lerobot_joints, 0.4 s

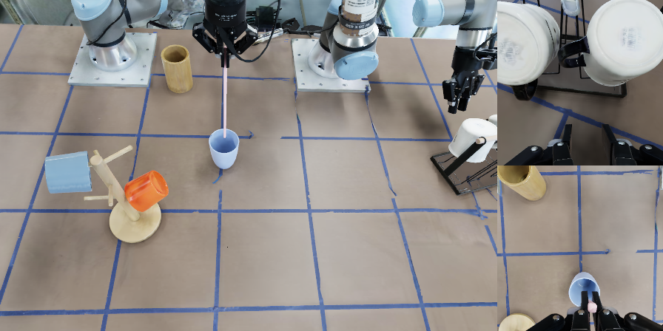R joints 123 -89 92 -90 -88 -147, 328 11 310, -6 -1 -100, 0 100 -1, 7. L joints 1 -76 -148 -38 57 67, 269 686 107, 53 13 -84, 35 -93 8, 35. Camera 872 21 804, -50 6 -87, 2 100 6
{"right_j1.pos": 123.3, "right_j2.pos": -89.4, "right_j3.pos": 91.7, "right_j4.pos": -89.9, "right_j5.pos": -88.5, "right_j6.pos": -146.5, "right_grip.pos": 8, "left_j1.pos": 1.0, "left_j2.pos": -76.5, "left_j3.pos": -147.7, "left_j4.pos": -38.1, "left_j5.pos": 56.9, "left_j6.pos": 67.3, "left_grip.pos": 40}

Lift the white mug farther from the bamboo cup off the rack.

{"right_j1.pos": 123.5, "right_j2.pos": -89.1, "right_j3.pos": 91.6, "right_j4.pos": -90.0, "right_j5.pos": -88.6, "right_j6.pos": -146.9, "right_grip.pos": 0, "left_j1.pos": 11.1, "left_j2.pos": -96.1, "left_j3.pos": -145.4, "left_j4.pos": -24.5, "left_j5.pos": 38.3, "left_j6.pos": 79.2, "left_grip.pos": 40}
